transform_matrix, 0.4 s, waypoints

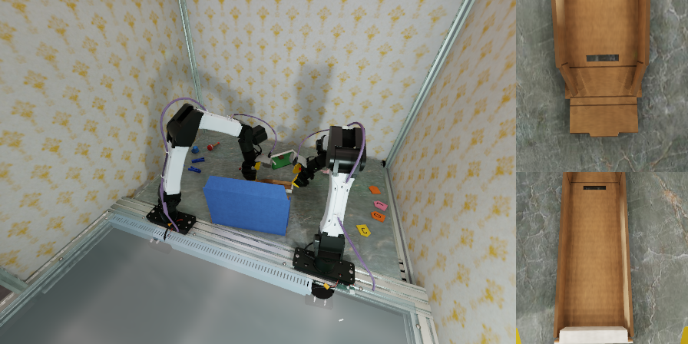R 350 -133 78, -7 69 -72, 99 13 2, 76. L 321 50 72, 3 -25 -97, -99 -14 0, 89. Camera -395 -209 710, 73 25 -64, 32 -95 0
right matrix: -0.107 0.992 -0.070 0.350 0.717 0.126 0.686 -0.133 0.689 0.023 -0.724 0.078; gripper: 0.076
left matrix: 0.138 -0.990 0.033 0.321 -0.959 -0.142 -0.245 0.050 0.247 0.002 -0.969 0.072; gripper: 0.089

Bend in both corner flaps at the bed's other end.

right matrix: -0.090 0.991 -0.101 0.344 0.704 0.135 0.697 -0.132 0.704 -0.008 -0.710 0.072
left matrix: 0.136 -0.990 0.037 0.323 -0.956 -0.141 -0.257 0.047 0.260 0.000 -0.966 0.073; gripper: 0.090
